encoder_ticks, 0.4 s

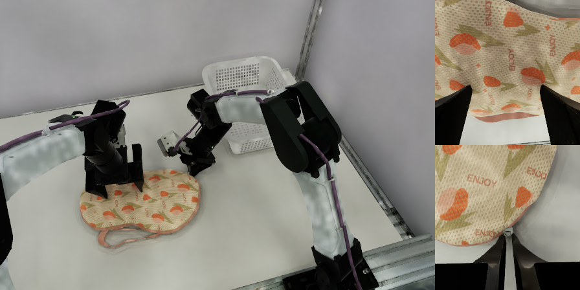R joints 22 123 88 -45 -39 -77, 364 -64 23, -12 63 -77, 98 21 2, 11. L joints -29 110 82 -48 -3 -24, 331 118 63, 23 -7 -97, -8 -100 6, 84. Camera -122 -15 724, 62 -16 -77, -26 -97 0
2301,3450,3046,1532,1607,1171,11,1722,3299,2977,1501,2018,1779,84

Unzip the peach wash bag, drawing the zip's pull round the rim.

2315,3589,3271,1323,1556,1015,0,1723,3333,2949,1533,2000,1782,85
